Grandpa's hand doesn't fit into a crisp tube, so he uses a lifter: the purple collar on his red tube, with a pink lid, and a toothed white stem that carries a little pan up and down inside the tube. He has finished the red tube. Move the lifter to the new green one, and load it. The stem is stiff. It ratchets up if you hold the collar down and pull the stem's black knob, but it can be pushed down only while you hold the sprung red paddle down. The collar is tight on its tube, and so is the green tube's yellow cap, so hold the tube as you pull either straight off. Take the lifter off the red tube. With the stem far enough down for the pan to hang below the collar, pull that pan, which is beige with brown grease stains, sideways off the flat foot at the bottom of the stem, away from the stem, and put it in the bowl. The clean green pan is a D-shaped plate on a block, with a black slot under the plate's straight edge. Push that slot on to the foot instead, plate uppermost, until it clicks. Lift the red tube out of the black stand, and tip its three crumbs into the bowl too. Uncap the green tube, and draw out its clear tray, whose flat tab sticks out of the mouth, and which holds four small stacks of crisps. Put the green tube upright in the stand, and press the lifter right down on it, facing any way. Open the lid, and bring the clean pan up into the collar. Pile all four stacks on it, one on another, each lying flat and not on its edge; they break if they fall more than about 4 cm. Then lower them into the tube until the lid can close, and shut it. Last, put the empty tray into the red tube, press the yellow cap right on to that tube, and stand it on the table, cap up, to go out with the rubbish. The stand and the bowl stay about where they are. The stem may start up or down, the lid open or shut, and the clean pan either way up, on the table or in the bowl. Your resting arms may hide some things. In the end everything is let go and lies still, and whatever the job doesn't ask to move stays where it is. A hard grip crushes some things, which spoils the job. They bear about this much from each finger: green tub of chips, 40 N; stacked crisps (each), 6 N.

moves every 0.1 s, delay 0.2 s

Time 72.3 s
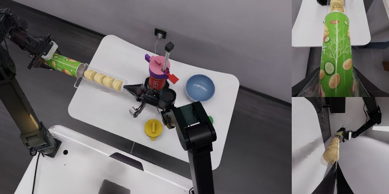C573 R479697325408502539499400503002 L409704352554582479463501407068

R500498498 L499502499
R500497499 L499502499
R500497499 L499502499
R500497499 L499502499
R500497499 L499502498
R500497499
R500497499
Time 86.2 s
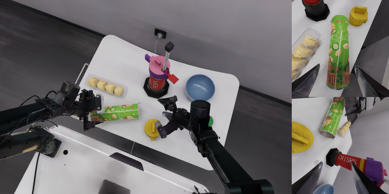C573 R518699304438558553469420552070 L458715299558581507514499401088

R531506482488510494500 L504496501
R524505486490508495500 L505495501
R524505487489508495500 L505495501
R530505486488510494500 L504496502
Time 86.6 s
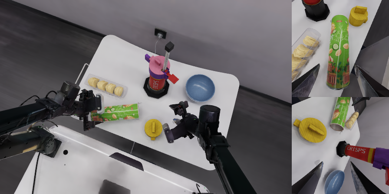C573 R529701298450570551471430566068 L458715299558581507514499401088

R535508485486513492500 L504496502
R534510485485513492500 L504495502
R533510488484513493500 L505495502
R533510490484513493500 L505495501
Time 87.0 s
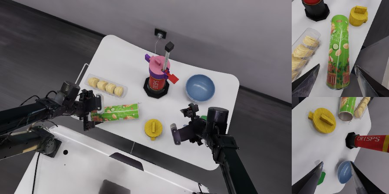C573 R541704294463581546476444579068 L458715299558581507514499401088

R531511492483513493500 L505495502
R530511493483513493500 L504495502
R528512496484513493500 L504495502
R527512497484512494500 L505495501
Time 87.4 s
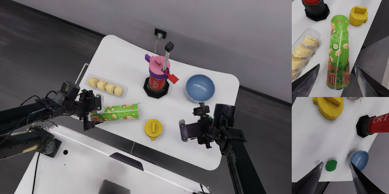C573 R554709291478592533486463592068 L458715299558581507514499401088

R517507498489508496500 L505495501
R514505499490507497500 L504495502
R514506501489507496500 L504496502
R515506501489507496500 L504496501
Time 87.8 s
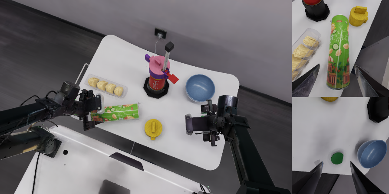C573 R563713291489597520496480598068 L458715299558581507514499401088

R510504498493505498500 L505496501
R508503498494504498500 L505495501
R508503500494504498500 L504495502
R508503500494504498500 L504496502
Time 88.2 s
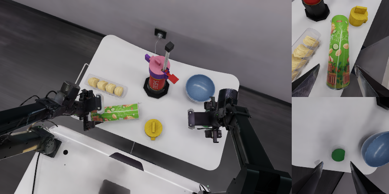C573 R567715292494599510503490599068 L458715299558581507514499401088

R507502499494504498500 L504496502
R507502499494504498500 L505495502
R507502500494504498500 L505495501
R506502499495503499500 L505495501
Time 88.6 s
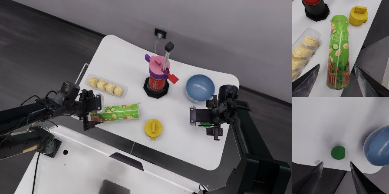C573 R570717293498600504508496600068 L458715299558581507514499401088

R503501497496501500500 L504495502
R501499496 L504495502
R501499497 L504496502
R501499497 L504496501
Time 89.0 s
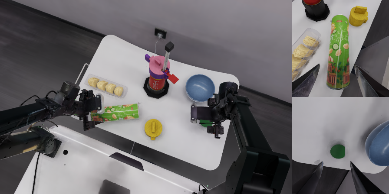C573 R572718293499600500511500599068 L458715299558581507514499401088

R501499497 L505495501
R500499497 L505495501
R500499497 L504495502
R500499497 L504496502
R500499497 L505496501
R500499497 L505495501
L504495502
L504495502
L505496501
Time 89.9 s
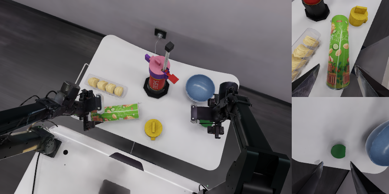C573 R572718293499600499511501599068 L458715299558581507514499401088

L505496501
L504495502
R500509502 L511482502505505494491
R499519502 L519468501507509490491
R499522502 L520466501507510489495
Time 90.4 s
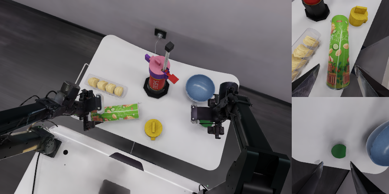C573 R572718293499600499511501599068 L459714299559581508514499401086

R499520501 L519467499507511490500
R499519502 L520465498508512489500
R499517501 L519466499507512489500
R499517501 L519465498507512489490
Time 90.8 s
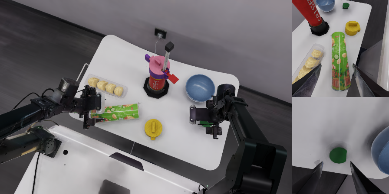C573 R572725293499600499511502599068 L464704300567573508503508400079

R499518501 L520463498508512489490
R499517500 L519465498508511489495
R499510500 L519465498508511489500
R499504500 L520462498508513489500
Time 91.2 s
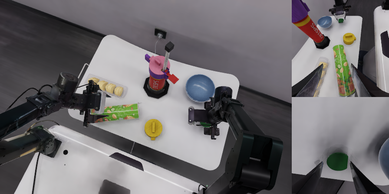C573 R572731293499600499511502599068 L470692299576565504491517402070

R499502499 L518464498507512489500
R499502499500501500470 L518465497508512489490
R499502499500501500470 L519463496508512489490
R499502500500501500483 L518465497508511489494
